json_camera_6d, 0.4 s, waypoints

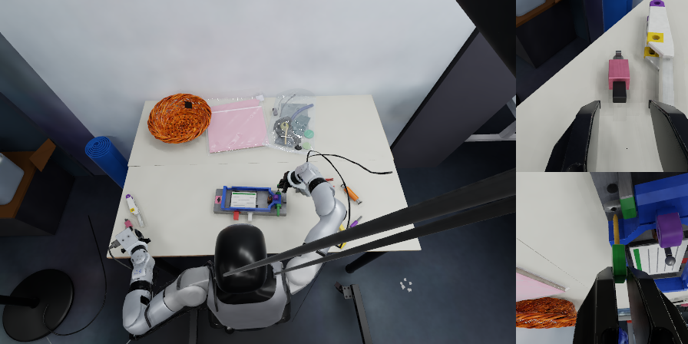R 86 50 1040, -48 28 83, -30 83 -46, 7. L -473 232 1012, -56 -41 72, 78 -56 30, 30. Camera 1046, -2 -49 -87
{"right": {"position": [0.086, 0.050, 1.040], "rotation": [0.823, 0.473, 0.314, -0.303, 0.834, -0.462], "gripper": 0.007}, "left": {"position": [-0.473, 0.232, 1.012], "rotation": [-0.280, -0.726, -0.628, 0.777, -0.555, 0.296], "gripper": 0.030}}

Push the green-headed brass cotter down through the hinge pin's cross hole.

{"right": {"position": [0.087, 0.054, 1.044], "rotation": [0.827, 0.469, 0.310, -0.301, 0.835, -0.461], "gripper": 0.000}, "left": {"position": [-0.473, 0.232, 1.012], "rotation": [-0.279, -0.732, -0.622, 0.781, -0.550, 0.296], "gripper": 0.031}}
